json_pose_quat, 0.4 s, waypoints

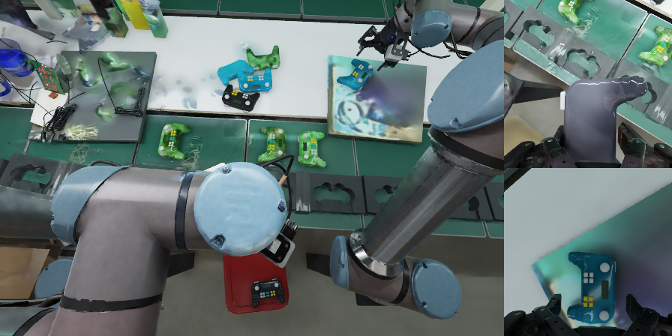R 729 -431 120, 10 11 -99, -61 -78 -15, 88. L 127 33 269, 3 8 -100, 46 -89 -6, 72. Camera 85 0 757, 33 0 -94, 0 -100 0
{"right": {"position": [0.729, -0.431, 0.120], "rotation": [0.071, -0.943, 0.325, -0.031], "gripper": 0.088}, "left": {"position": [0.127, 0.033, 0.269], "rotation": [0.037, -0.971, -0.236, -0.026], "gripper": 0.072}}

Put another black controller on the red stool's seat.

{"right": {"gripper": 0.087}, "left": {"position": [0.107, 0.060, 0.257], "rotation": [0.029, -0.978, -0.206, -0.022], "gripper": 0.031}}
